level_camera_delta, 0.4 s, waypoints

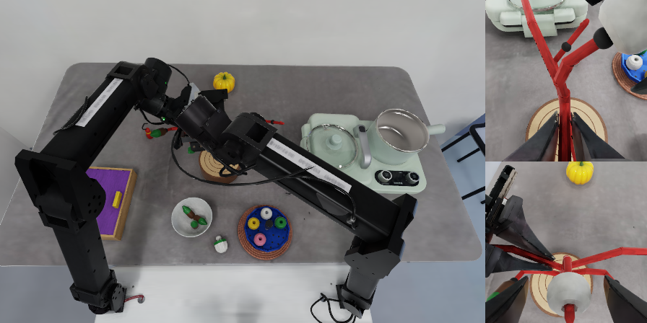R -31 510 348, -10 73 68, 99 0 15, 61. L -64 573 386, 77 64 -7, -9 0 -100, 8. Camera 770, 4 89 46, 100 -4 0

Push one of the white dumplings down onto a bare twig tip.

R500498498499501499503 L498508498499500505492
